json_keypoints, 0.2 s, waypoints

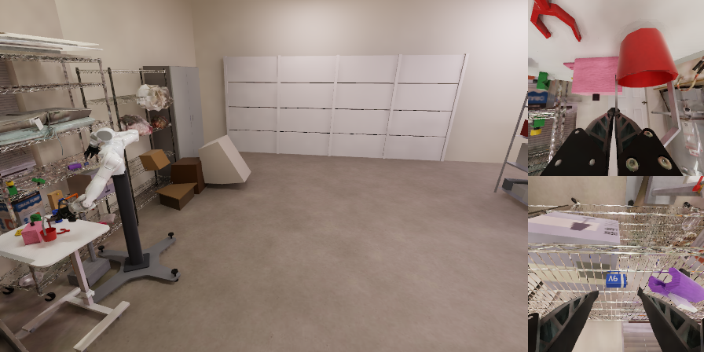R 304 -471 240, 47 -23 -85, 48 88 3, 65. L 356 583 125, 92 -3 -38, 4 100 2, 3. Camera -412 2536 1026, -32 -88 -35, -94 35 0
{"right": {"points": [247.6, -442.8, 341.9, 283.6, -507.7, 238.5, 324.5, -433.5, 240.9]}, "left": {"points": [245.2, 586.6, 171.0, 356.7, 594.6, 125.7, 355.7, 571.4, 125.2]}}

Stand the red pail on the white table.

{"right": {"points": [247.6, -442.7, 341.8, 283.3, -508.1, 238.4, 324.6, -433.0, 240.8]}, "left": {"points": [253.4, 602.0, 164.9, 364.5, 609.7, 119.0, 363.9, 589.7, 118.5]}}
